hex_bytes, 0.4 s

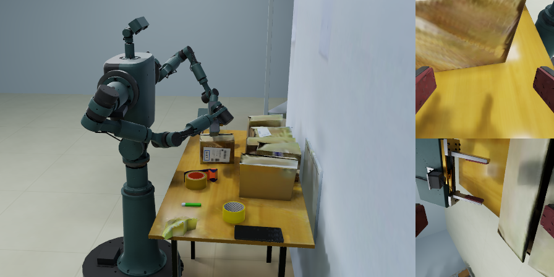R 21 670 2024, -6 59 81, 6 81 -58, 86. L 12 745 2145, -10 57 -82, -99 0 12, 72. Camera 850, 0 34 94, 100 0 0

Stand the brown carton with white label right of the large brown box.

80A83E82D8008008000008008008008008008002B3
